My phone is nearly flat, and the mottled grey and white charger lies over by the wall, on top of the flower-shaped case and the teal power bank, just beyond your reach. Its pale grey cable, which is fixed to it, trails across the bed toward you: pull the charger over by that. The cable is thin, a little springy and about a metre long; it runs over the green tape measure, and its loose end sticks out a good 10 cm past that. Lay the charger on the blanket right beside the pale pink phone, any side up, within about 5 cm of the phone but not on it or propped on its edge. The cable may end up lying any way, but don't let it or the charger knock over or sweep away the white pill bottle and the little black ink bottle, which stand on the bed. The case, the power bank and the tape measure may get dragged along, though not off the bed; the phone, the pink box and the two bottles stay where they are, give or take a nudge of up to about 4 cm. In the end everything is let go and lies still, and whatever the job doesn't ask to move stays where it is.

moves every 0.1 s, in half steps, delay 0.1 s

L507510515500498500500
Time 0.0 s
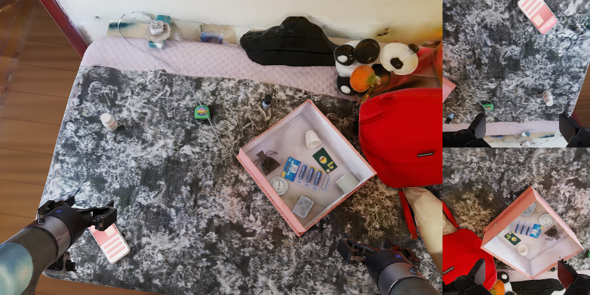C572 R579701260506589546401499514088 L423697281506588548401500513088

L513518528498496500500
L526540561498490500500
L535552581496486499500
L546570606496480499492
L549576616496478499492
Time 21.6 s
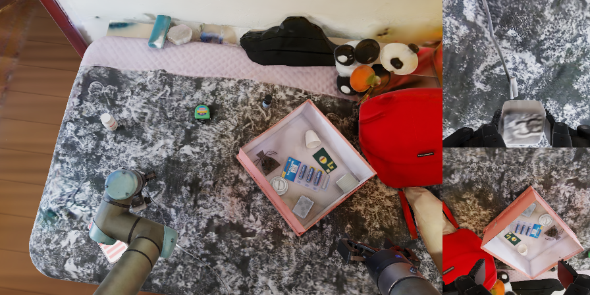C572 R579701260506589546401499514088 L425788308489597523409499459051

L459516373502470500490
L463522386502486500490
L475522419
L482518442
L492508475
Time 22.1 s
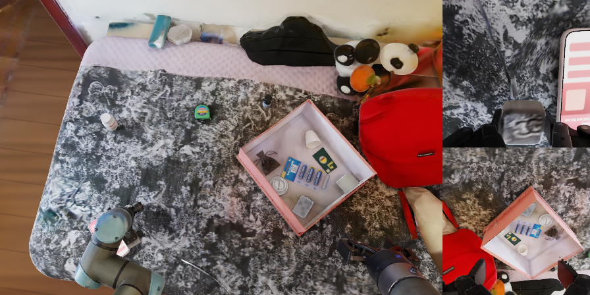C572 R579701260506589546401499514088 L417793282486597521417499444051

L496502490
L500496502
L500496502
hold
hold
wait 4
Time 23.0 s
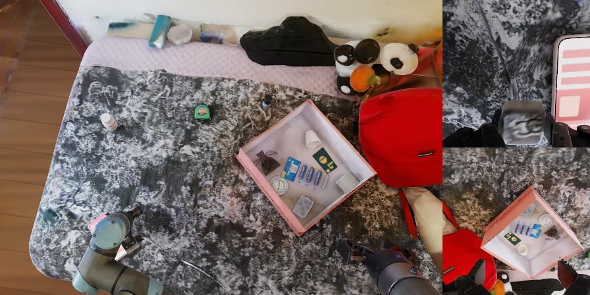C572 R579701260506589546401499514088 L416794280486597521417500444051

hold
L500512502
L500522502
L500532502
L500532500
L500530498
L500526498
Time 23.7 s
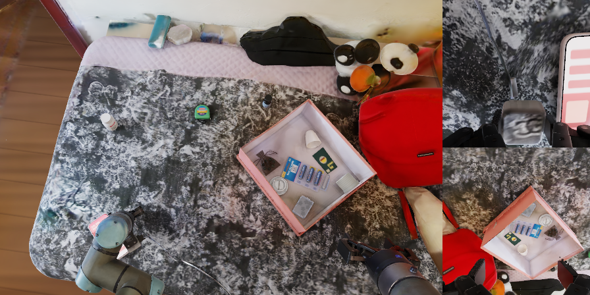C572 R579701260506589546401499514088 L416798281486597521417500444051

L500516498
L500508498
L500504498
hold
L500502498500502500514
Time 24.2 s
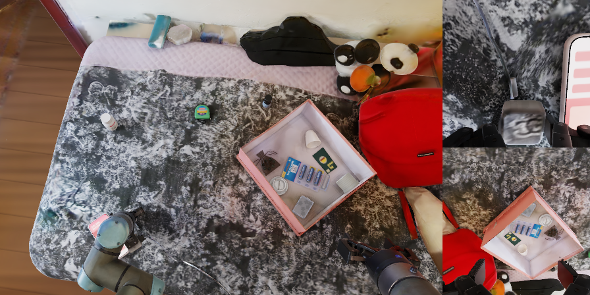C572 R579701260506589546401499514088 L416801281486597521417500444051

L500500498500502500514
L500492498500502500514
L500482500500500500510
L500460500
L500442502
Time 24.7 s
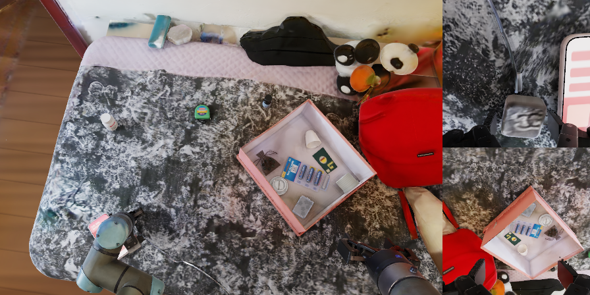C572 R579701260506589546401499514088 L416799280486597521417500445065

L501406508502500500507
L500384514502500500507
L500372522502500500518
L500380526500500500512
L502410522500500500516
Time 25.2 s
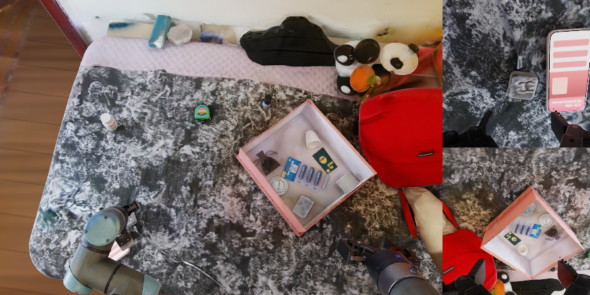C572 R579701260506589546401499514088 L416777283486597522417500445076

L501436516500500500508
L499472506500500500505
L501486504
hold
hold
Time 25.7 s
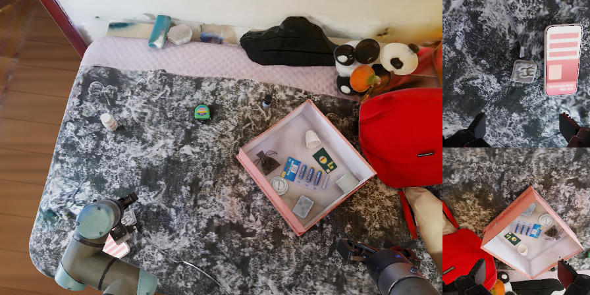C572 R579701260506589546401499514088 L416766285485597522417500444088

hold
hold
hold
hold
hold
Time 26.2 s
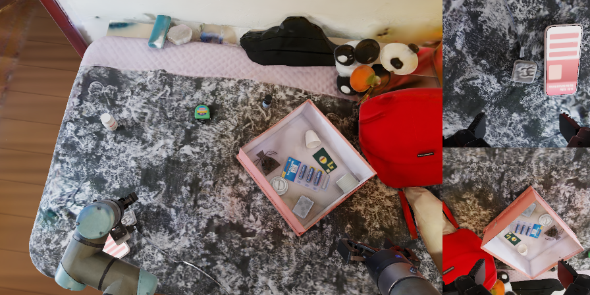C572 R579701260506589546401499514088 L416766285485597522417500444088

hold
hold
hold
hold
hold
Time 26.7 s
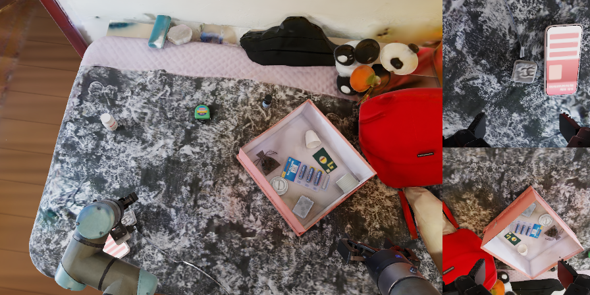C572 R579701260506589546401499514088 L416766285485597522417500444088

done
